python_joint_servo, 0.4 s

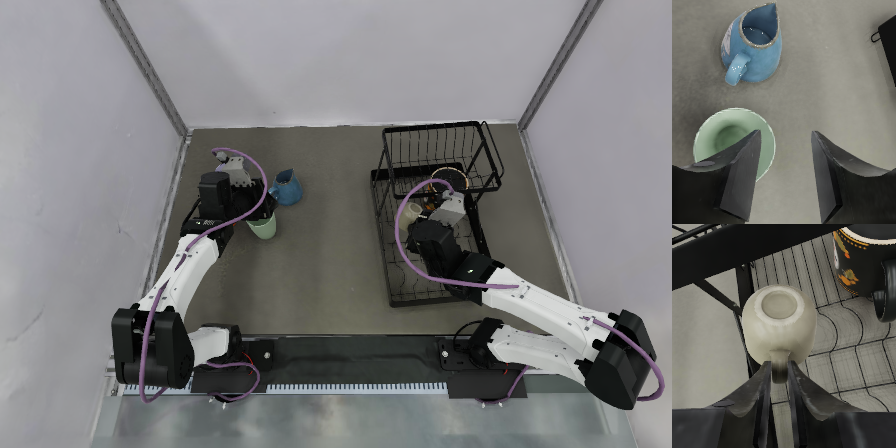R joints 47 57 36 -12 40 41, 268 -148 166, 90 5 -43, -9 -95 -30, 12. L joints -5 69 46 -9 17 -11, 351 220 167, 78 -36 -52, -22 -92 32, 40. Camera -154 20 962, 48 3 -88, 0 -100 -3
right.servo_j([0.828, 0.990, 0.630, -0.209, 0.690, 0.716])
right.gripper.move(0.012)
left.servo_j([-0.081, 1.210, 0.801, -0.153, 0.295, -0.188])
left.gripper.move(0.040)

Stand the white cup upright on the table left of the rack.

right.servo_j([0.843, 1.128, 0.987, -0.636, 0.419, 1.113])
right.gripper.move(0.000)
left.servo_j([-0.123, 1.141, 0.650, 0.300, 0.436, -0.280])
